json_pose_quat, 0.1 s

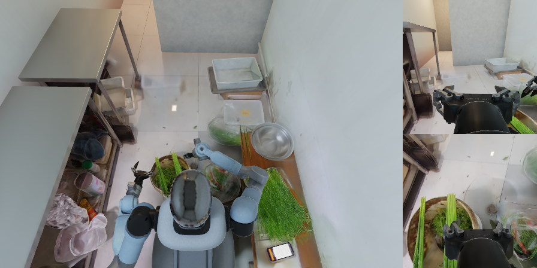R 491 39 442, 23 31 -92, 28 -93 -24, 78. L 391 311 584, 95 -15 -27, -16 -99 -1, 104. Camera -124 -21 1841, 50 -2 -86, 0 -100 2
{"right": {"position": [0.491, 0.039, 0.442], "rotation": [0.142, -0.973, -0.123, -0.137], "gripper": 0.078}, "left": {"position": [0.391, 0.311, 0.584], "rotation": [0.043, 0.795, -0.065, 0.602], "gripper": 0.104}}

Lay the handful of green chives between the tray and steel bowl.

{"right": {"position": [0.494, 0.089, 0.437], "rotation": [0.153, -0.975, -0.133, -0.087], "gripper": 0.065}, "left": {"rotation": [0.043, 0.795, -0.066, 0.601]}}
